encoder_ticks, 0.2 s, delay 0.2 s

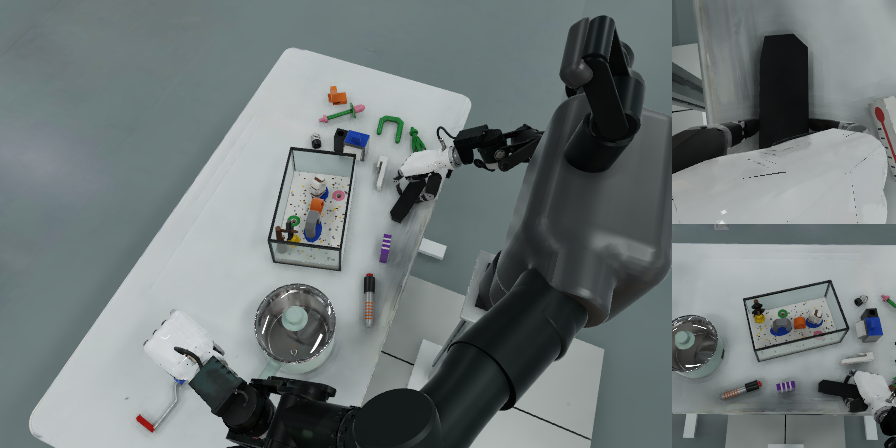R joints -21 -8 62 118 -138 22 -36, 255 -154 13, 6 50 -86, 99 -13 0, 39, tips -29 95 192, -31 166 206, -32 117 142, -51 122 141, -69 129 139. L joints -91 66 37 -73 62 15 -21, 473 389 200, 26 -34 -90, 92 -19 34, 42, tips 11 93 200, 12 164 210, 20 115 147, 38 118 146, 56 125 146. Camera 148 525 1002, 21 -46 -86, -91 -41 0
1807,1955,2754,3391,482,2301,1639,39,-29,95,192,-31,166,206,-32,117,142,-51,122,141,-69,129,139,1018,2794,2473,1217,2750,2222,1805,42,11,93,200,12,164,210,20,115,147,38,118,146,56,125,146

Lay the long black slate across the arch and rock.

1809,1956,2753,3388,481,2297,1640,0,-29,95,192,-31,166,206,-32,117,142,-51,122,141,-69,129,139,1018,2794,2473,1217,2750,2222,1805,49,11,93,200,12,164,210,20,115,147,38,118,146,56,125,146
